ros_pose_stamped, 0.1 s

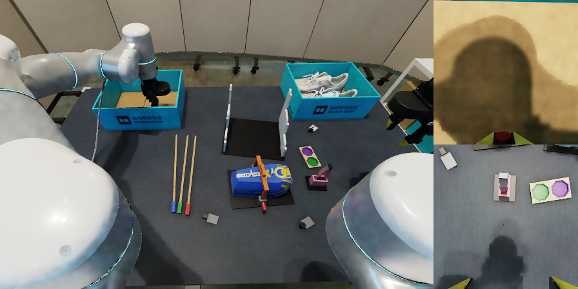R 507 -503 293, 0 0 -100, 100 -2 0, 61. L 923 327 43, 0 0 -100, -100 -1 0, 13. Camera 141 35 736, 61 -2 -79, -3 -100 0
right_pose: {position: {x: 0.5071, y: -0.5032, z: 0.2929}, orientation: {x: 0.712, y: 0.702, z: 0.000, w: 0.002}}
right_gripper: {position: 0.0608}
left_pose: {position: {x: 0.9230, y: 0.3274, z: 0.0427}, orientation: {x: -0.711, y: 0.704, z: -0.002, w: 0.001}}
left_gripper: {position: 0.0133}

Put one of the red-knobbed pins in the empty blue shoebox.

right_pose: {position: {x: 0.5071, y: -0.5032, z: 0.2928}, orientation: {x: 0.713, y: 0.701, z: 0.000, w: 0.001}}
right_gripper: {position: 0.0618}
left_pose: {position: {x: 0.9224, y: 0.3304, z: 0.0251}, orientation: {x: -0.710, y: 0.704, z: 0.000, w: 0.002}}
left_gripper: {position: 0.0000}
